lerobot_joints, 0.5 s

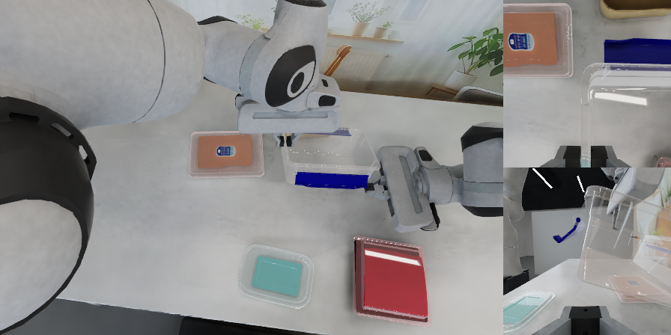R joints -47 46 27 -110 46 92 -102, 493 -218 118, -18 98 -8, 98 18 -1, 0. L joints 8 23 -33 -110 6 118 7, 530 -14 204, -22 -3 -98, 19 -98 -1, 7. Camera 137 2 768, 49 7 -87, 16 -99 1
{"right_j1.pos": -47.1, "right_j2.pos": 46.4, "right_j3.pos": 27.2, "right_j4.pos": -110.3, "right_j5.pos": 45.8, "right_j6.pos": 91.6, "right_j7.pos": -102.0, "right_grip.pos": 0, "left_j1.pos": 7.7, "left_j2.pos": 22.7, "left_j3.pos": -32.6, "left_j4.pos": -109.7, "left_j5.pos": 6.1, "left_j6.pos": 118.0, "left_j7.pos": 6.8, "left_grip.pos": 8}

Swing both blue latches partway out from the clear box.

{"right_j1.pos": -48.4, "right_j2.pos": 42.6, "right_j3.pos": 27.4, "right_j4.pos": -115.7, "right_j5.pos": 46.3, "right_j6.pos": 92.5, "right_j7.pos": -104.4, "right_grip.pos": 0, "left_j1.pos": 7.7, "left_j2.pos": 23.2, "left_j3.pos": -32.8, "left_j4.pos": -108.8, "left_j5.pos": 5.0, "left_j6.pos": 117.0, "left_j7.pos": 7.9, "left_grip.pos": 0}
